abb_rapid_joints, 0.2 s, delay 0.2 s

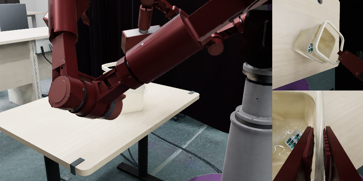R joints 149 -104 -128 -74 -3 123 62, 516 -75 207, 36 -33 -87, -52 -85 10, 8. L joints 38 73 -65 -101 -59 92 -56, 563 215 357, 37 -62 -69, 0 -74 67, 92. Camera -155 843 481, 56 -75 -34, -80 -60 0
T_ROB_R: MoveAbsJ [149.1,-104.0,-128.0,-73.7,-3.3,122.6,62.2], vmax, fine, tool0;
T_ROB_R: g_MoveTo 8.2;
T_ROB_L: MoveAbsJ [38.3,73.4,-65.3,-100.5,-59.0,92.3,-55.8], vmax, fine, tool0;
T_ROB_L: g_MoveTo 92.0;

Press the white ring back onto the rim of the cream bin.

T_ROB_R: MoveAbsJ [148.1,-103.7,-129.6,-72.9,-3.8,120.4,62.8], vmax, fine, tool0;
T_ROB_R: g_MoveTo 0.0;
T_ROB_L: MoveAbsJ [38.2,73.7,-65.0,-100.5,-59.0,92.2,-55.5], vmax, fine, tool0;
